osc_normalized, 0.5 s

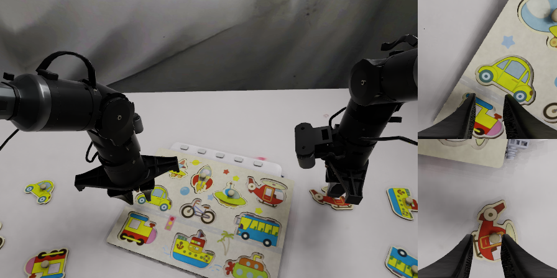R 343 -253 51, 3 1 -100, 98 -18 3, 26. L 320 104 58, 13 -3 -99, 19 -98 5, 25. Camera 6 -37 477, 74 3 -67, 1 -100 -3

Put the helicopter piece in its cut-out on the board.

[0.038, -0.042, -0.120, -0.016, 0.047, 0.174, 0.47, -0.008, 0.019, -0.096, -0.013, -0.001, 0.067, 0.49]
